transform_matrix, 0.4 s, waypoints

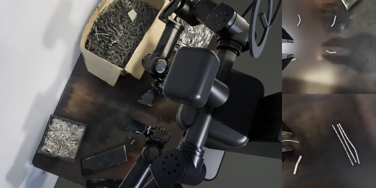R 145 -79 13, 1 0 -100, 90 -44 1, 21. L 97 155 84, 1 0 -100, 2 -100 0, 21. Camera 151 194 1356, 6 -15 -99, -93 -38 0
right matrix: 0.443 0.896 0.011 0.145 0.896 -0.443 0.000 -0.079 0.005 0.010 -1.000 0.013; gripper: 0.021
left matrix: 1.000 0.017 0.005 0.097 0.017 -1.000 0.003 0.155 0.005 -0.003 -1.000 0.084; gripper: 0.021

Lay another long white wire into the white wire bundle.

right matrix: 0.444 0.896 0.006 0.144 0.896 -0.444 0.000 -0.078 0.003 0.005 -1.000 0.013; gripper: 0.020
left matrix: 1.000 0.016 0.004 0.097 0.016 -1.000 0.002 0.155 0.005 -0.002 -1.000 0.084; gripper: 0.022
